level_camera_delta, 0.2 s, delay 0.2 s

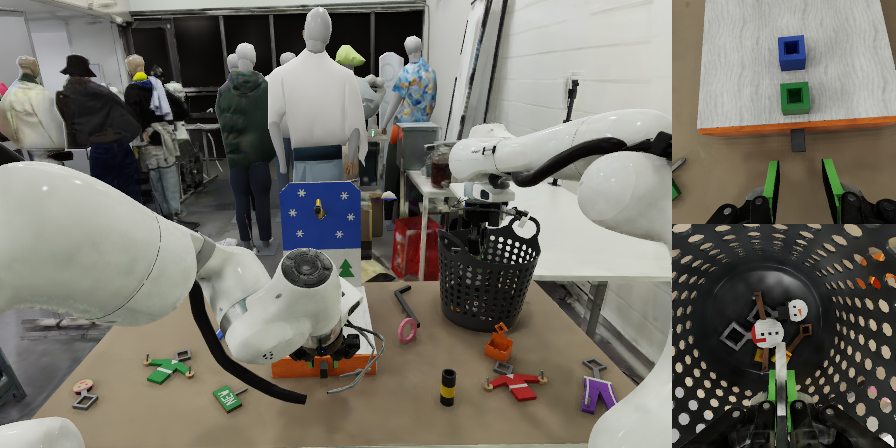R 354 462 969, 0 99 -11, -51 -9 -86, 9. L -37 527 673, -1 85 53, 100 0 2, 37. Camera 611, -1 34 94, 100 2 0

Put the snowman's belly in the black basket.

R500556505491500499491 L500500500500500500499
